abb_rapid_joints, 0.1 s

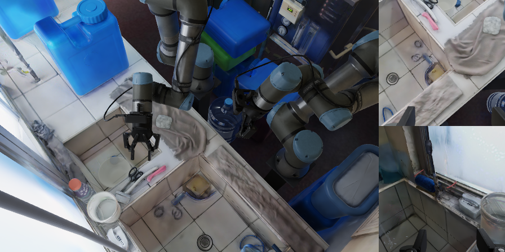R joints -61 -101 -137 29 106 -4, 522 -85 235, 63 65 -43, 70 -72 -6, 61. L joints -105 -43 -125 -85 84 24, 196 82 332, 28 -22 -94, -65 -76 -2, 87. Camera 650 324 1284, -30 -33 -89, -74 67 0
T_ROB_R: MoveAbsJ [-60.9,-100.5,-137.0,29.1,105.8,-4.1], vmax, fine, tool0;
T_ROB_R: g_MoveTo 60.6;
T_ROB_L: MoveAbsJ [-105.3,-42.5,-124.7,-84.6,83.6,24.4], vmax, fine, tool0;
T_ROB_L: g_MoveTo 87.0;

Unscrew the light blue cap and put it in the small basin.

T_ROB_R: MoveAbsJ [-65.8,-99.8,-142.6,36.3,118.8,-10.4], vmax, fine, tool0;
T_ROB_R: g_MoveTo 77.2;
T_ROB_L: MoveAbsJ [-122.9,-44.5,-128.6,-79.6,86.7,16.3], vmax, fine, tool0;
